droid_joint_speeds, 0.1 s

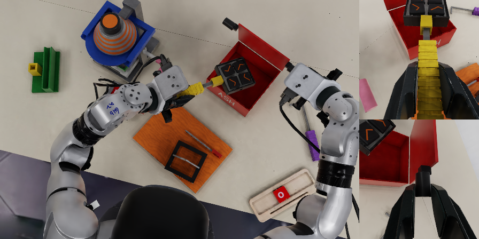R joints -65 -62 23 27 9 13 61, 411 -210 170, 64 46 -62, 77 -39 50, 17. L joints -58 32 -15 -16 -44 79 -10, 331 6 136, 47 -66 -59, -81 -59 0, 20. Camera 85 -28 911, 23 5 -97, 21 -98 0

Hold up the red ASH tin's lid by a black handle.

[0.00, 0.00, 0.00, 0.00, 0.00, 0.00, 0.00, 0.92, -0.26, 0.18, -0.31, 0.30, -0.52, -0.19, 0.36, 0.93]
